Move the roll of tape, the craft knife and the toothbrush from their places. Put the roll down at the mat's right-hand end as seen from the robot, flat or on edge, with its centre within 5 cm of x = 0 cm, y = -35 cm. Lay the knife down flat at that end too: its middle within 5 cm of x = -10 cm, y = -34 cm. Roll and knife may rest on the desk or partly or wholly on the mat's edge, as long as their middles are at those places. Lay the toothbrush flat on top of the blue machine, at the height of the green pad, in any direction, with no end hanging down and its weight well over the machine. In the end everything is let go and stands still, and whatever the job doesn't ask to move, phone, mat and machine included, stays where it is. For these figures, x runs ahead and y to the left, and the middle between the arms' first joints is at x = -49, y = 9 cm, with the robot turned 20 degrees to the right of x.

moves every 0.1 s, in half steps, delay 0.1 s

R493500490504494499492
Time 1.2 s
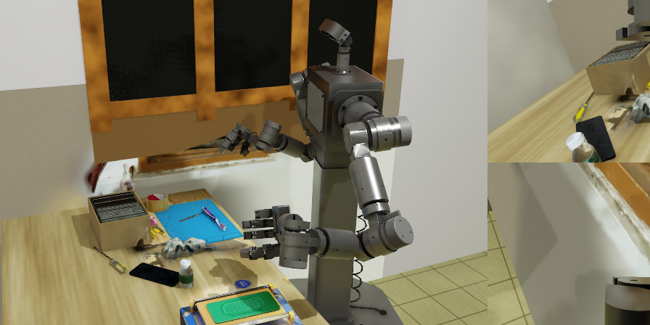C520 R482689804424564493477463410124e569684783 L500681588406532488487500599129e581670561

R488500478507486496492 L502502496
R486500475509484495500 L502500496
R486500475510484496500e516498491
R490500483507488496500e517496490
R492500483507490496493
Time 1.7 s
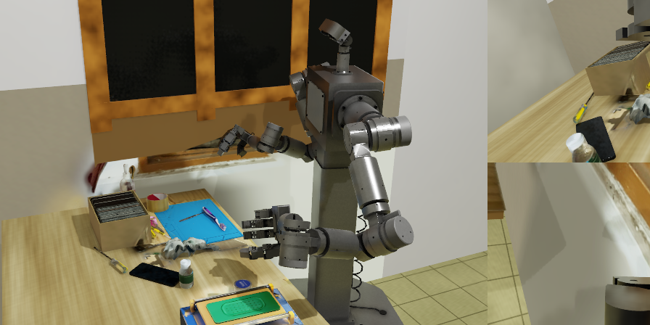C520 R479689799426567488487469406115e570684783 L500681588406532488487500599128e581670561

R488498478509486498493
R486500475510484496500
R486500475509484495500
R491500481507490496500
R491500481507488496493
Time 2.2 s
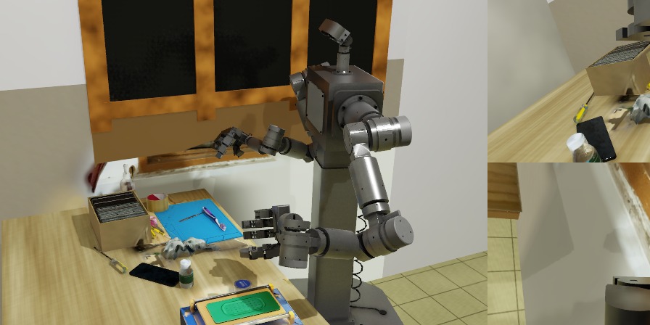C520 R475689793430570485497476403106e571685784 L500680588406532488487500599128e581670561

R488500478507486496493
R486498475509484498500
R486500475510484496500
R491500481507488496500e510498496
R491500481507488496493e513498494
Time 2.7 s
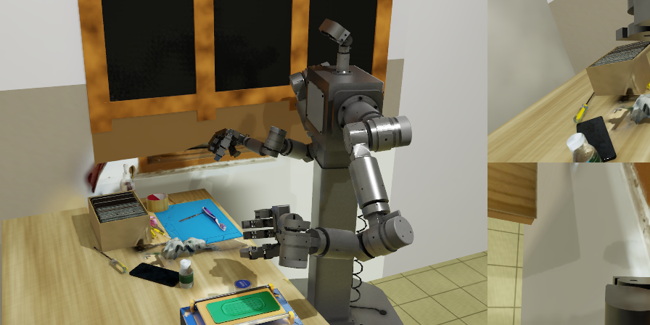C520 R472689788434573481508482402099e571685786 L500680588406532488487500599128e581670561

R488500478510486496493
R487500477510486496500
R487500474510484496500
R491500481506488497500
R490500483506490497493
